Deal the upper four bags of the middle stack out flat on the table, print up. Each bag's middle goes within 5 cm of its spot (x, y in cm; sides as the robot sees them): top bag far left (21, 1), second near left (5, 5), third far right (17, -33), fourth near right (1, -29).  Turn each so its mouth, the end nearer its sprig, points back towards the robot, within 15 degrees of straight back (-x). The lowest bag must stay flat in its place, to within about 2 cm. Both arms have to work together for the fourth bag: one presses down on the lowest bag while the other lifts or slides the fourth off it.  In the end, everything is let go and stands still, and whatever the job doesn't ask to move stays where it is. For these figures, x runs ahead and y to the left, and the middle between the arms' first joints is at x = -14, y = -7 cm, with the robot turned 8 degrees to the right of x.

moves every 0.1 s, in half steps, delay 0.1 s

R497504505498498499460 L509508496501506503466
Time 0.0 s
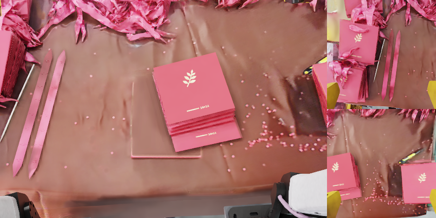C562 R558601355497589545600499508095 L422603348496588547600500507094

R493510512497496498460 L520514493502510505466
R482530520491492495460 L548534481504526514481
R471550527486488492460 L571540472510538522500
R461574528483484490460 L595554462514552531500
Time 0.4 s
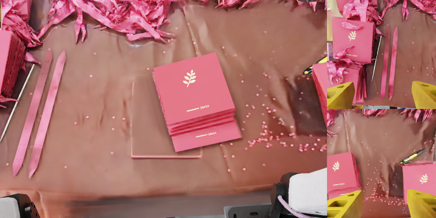C562 R556603356496590543599499511037 L427609346498589545600502500061

R459586527482484487473 L601558463520558537500
R458590525482484487490 L602564470523560541500
R459588527483484486500 L599568476524558543500
R459588527483484486500 L598568482525554544500
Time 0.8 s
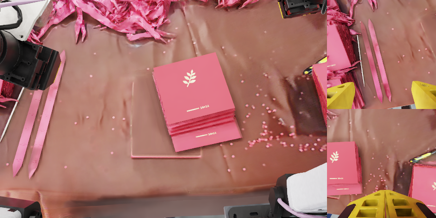C562 R548617359497595531597496523000 L446622337502587549592518464061

R458590525482484487500 L598568485526552543500
R459592520482484487500 L596568488529548542500
R458592517483482490500 L595568490530544540500
R457592515483482490500 L598570494530544540500
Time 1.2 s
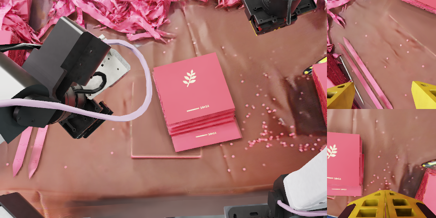C562 R540632361499598520594494535000 L465637330502584554564541435061

R456592512482480492500 L601574495528542539500
R456594509480478491500 L605576497528544539500
R455596507480478491500 L609578498528546539500
R460590502480478491500 L598574505528544536500
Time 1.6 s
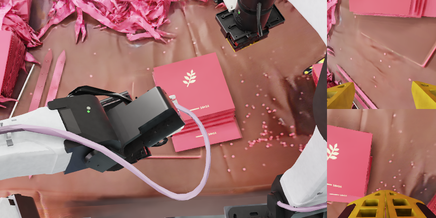C562 R533646363501600509589495545000 L482654325500580560530558424061

R463582500481480494500 L590568512528542532500
R476560498487484495500 L563546519524532523500
R485544494489488496500 L544528523519524515500
R492524491492492498500 L524506518514514508500
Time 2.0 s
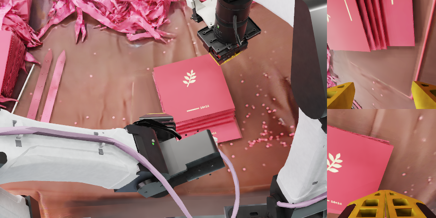C562 R527658364503600502585496553000 L494667325500575566502566425061

R496514491492494498500 L513496514511508504500
R499510490492496498500 L502494508509504505500
R500510488492496498500 L497496505506502506500
R500510488492496498500 L493498505506500506500
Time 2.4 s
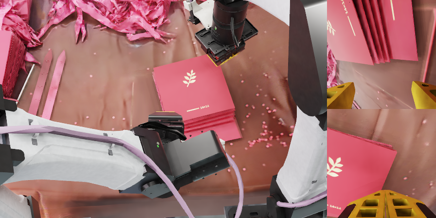C562 R527659364503600502584496554000 L498667326503572569499569428061

R500508488492496498500 L494500503506500506500
R500508488495498497500 L494500503504500505500
R500504488 L496502500
R500502491
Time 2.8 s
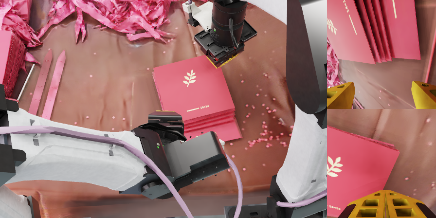C562 R526660364504600500583497555000 L497667327502571570498570429061

R502502492
R503500495
R505500496
R503500499
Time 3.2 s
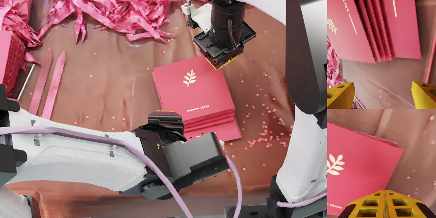C562 R526661363504600499583497556000 L497667327502571571497571429061

hold
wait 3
R506502513503498502500
R512508523508494502500
R520524525505496503500
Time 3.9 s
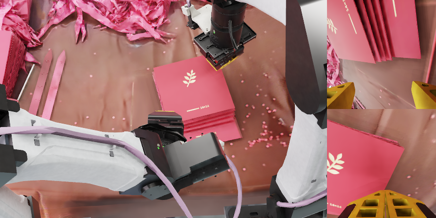C562 R526661363504600499583497556000 L497667327502571571497571429061

R528538523
R524542514500500500500
R515544506497498501500
R503530506
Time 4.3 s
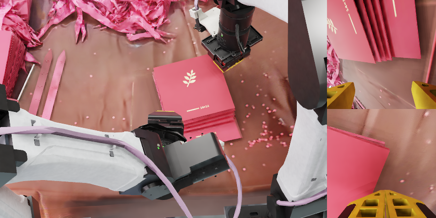C562 R530665364504600499583497556000 L497667327502571571497571429061

R502518508
R501510510
R501506510
R501506507
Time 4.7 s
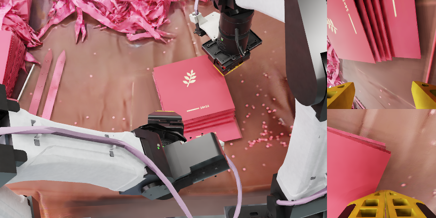C562 R531668364504600499582497557000 L497667327502571571497571429061

R502506505
R500506504
R501504503
R499504502
